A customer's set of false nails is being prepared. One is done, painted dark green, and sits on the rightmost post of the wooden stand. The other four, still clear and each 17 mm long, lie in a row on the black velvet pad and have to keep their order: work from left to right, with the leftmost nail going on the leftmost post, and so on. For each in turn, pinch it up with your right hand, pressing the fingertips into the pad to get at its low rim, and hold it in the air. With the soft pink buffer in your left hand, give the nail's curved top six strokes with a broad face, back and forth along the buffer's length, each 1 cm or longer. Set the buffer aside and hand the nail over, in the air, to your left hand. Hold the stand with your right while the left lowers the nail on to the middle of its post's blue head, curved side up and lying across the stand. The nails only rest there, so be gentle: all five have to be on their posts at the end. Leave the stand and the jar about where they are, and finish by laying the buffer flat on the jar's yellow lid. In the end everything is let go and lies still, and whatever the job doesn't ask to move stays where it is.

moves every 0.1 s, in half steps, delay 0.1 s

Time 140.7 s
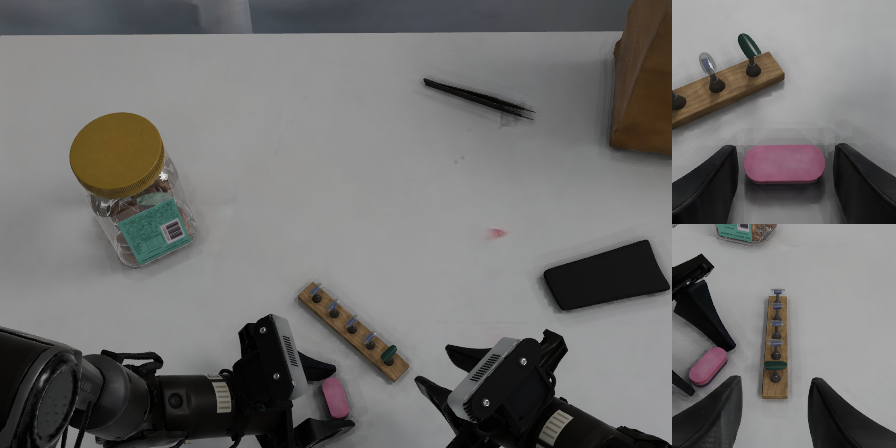C562 R511703321438551560570502572034 L487725320574564522530499404053

L498500500500500500490
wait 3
L500502498498500500507
hold
L502494498
L502488498500502500500
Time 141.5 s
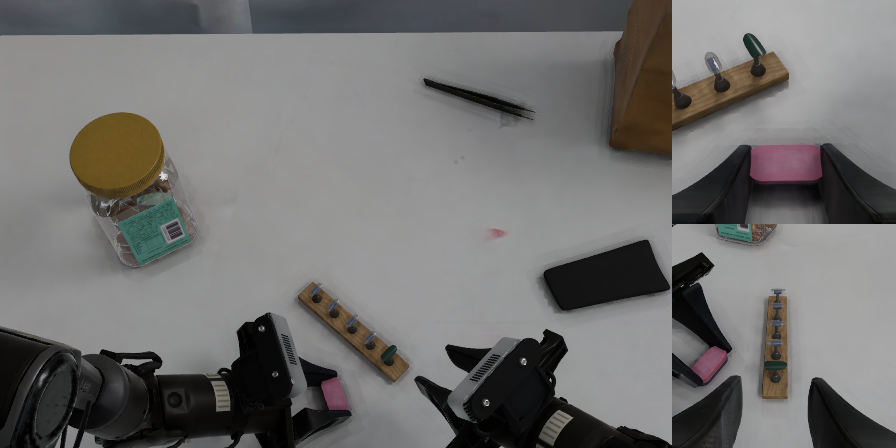C562 R511703321438551560570502572034 L487725321574563523531499405036

L498470500506502504500
L494452504512500507500
L485442515533494518500
L475442521548490529500
L466438530556486537500
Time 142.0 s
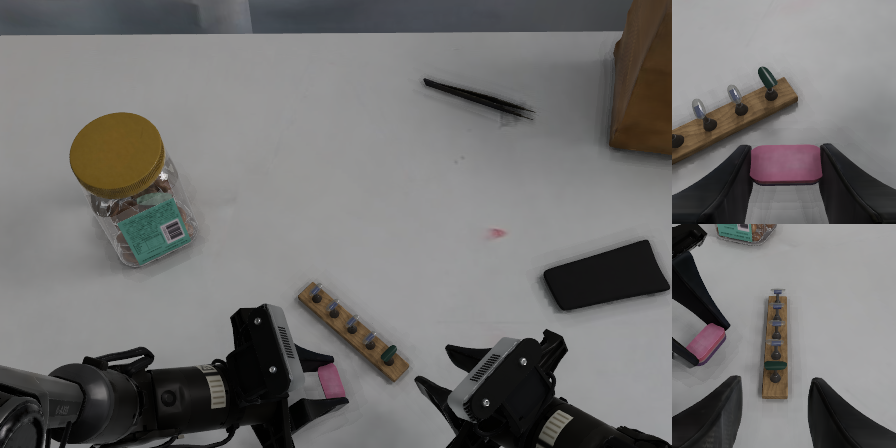C562 R511703321438551560570502572034 L486717322571563531531511406036

L456434541556482541500
L441426553544474542500
L429418562532468540500
L422414571514460533500
L420410575503458526500
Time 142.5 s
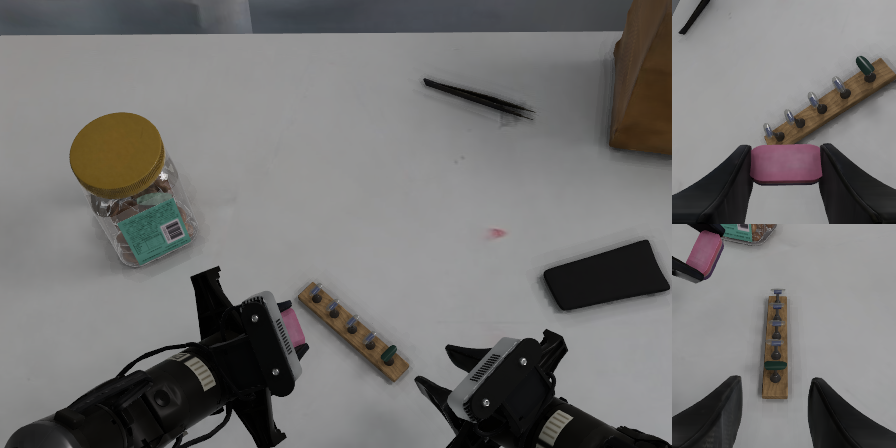C562 R511703321438551560570502572034 L477703331549563560533550420036

L416418575491456521500
L412426575485456519500
L414440569475460511500
L418450567468464504500
L427468560463476488500
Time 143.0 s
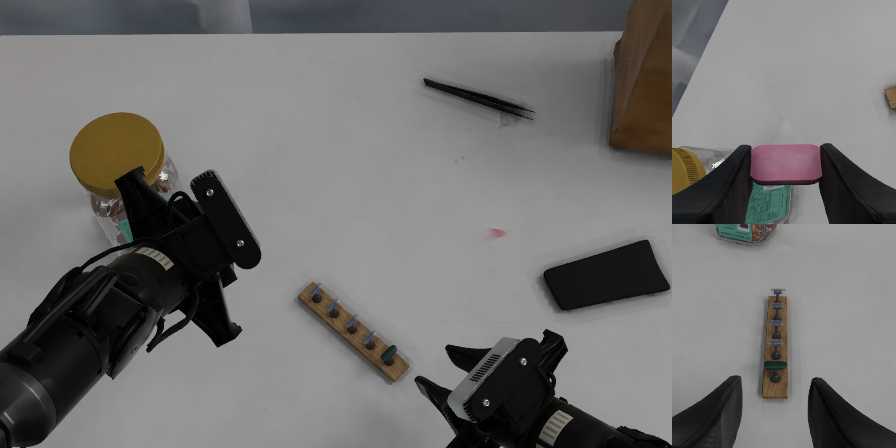C562 R511703321438551560570502572034 L459685350517572567549553431036

L435478554461484476500
L445484551466496464500
L453486549471506456500
L459490546481514449500
L466492544489518447500
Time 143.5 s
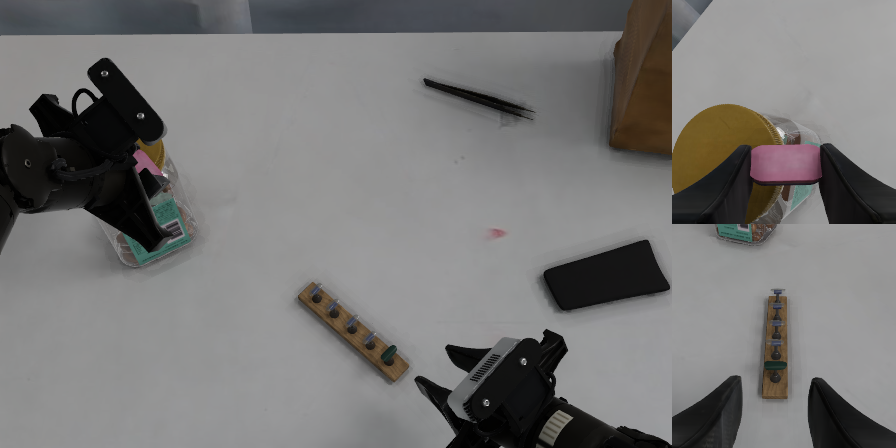C562 R511703321438551560570502572034 L445681363523582553563529428036

L474496540497520446500
L480498535503520446500
L487502527507518454500
L493506522508516461500
L501510514507510476500
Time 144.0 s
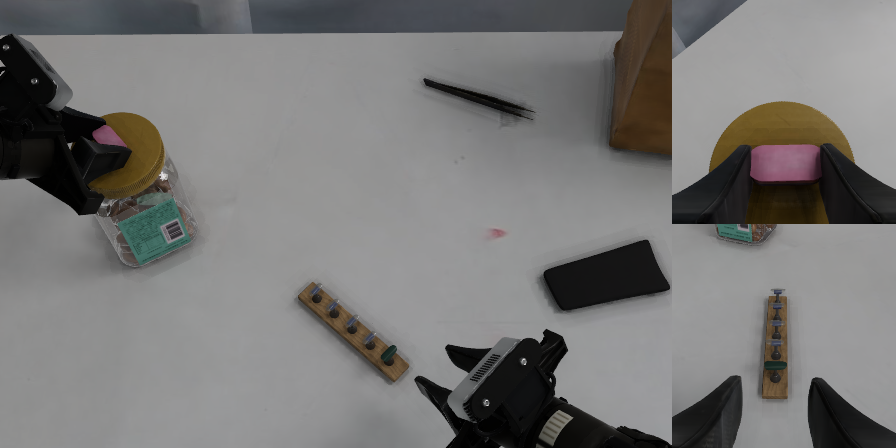C562 R511703321438551560570502572034 L434684373555569548563503423036

L506512508505508486500
L510502501504506492500
L512498497502506494500
L512496495500504494500
L512494495498504494500
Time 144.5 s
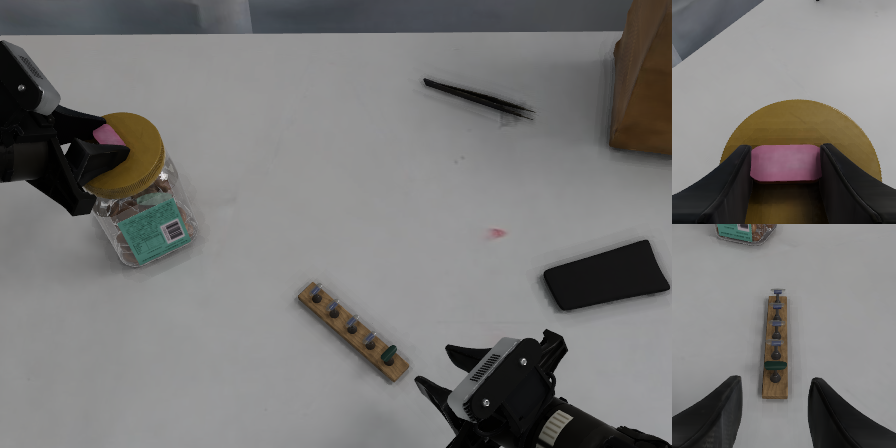C562 R511703321438551560570502572034 L434687375560564548562502421036

L512494493498504494500
L512494493498504494500
L510494495500504496500
L508496498
L504496500
hold
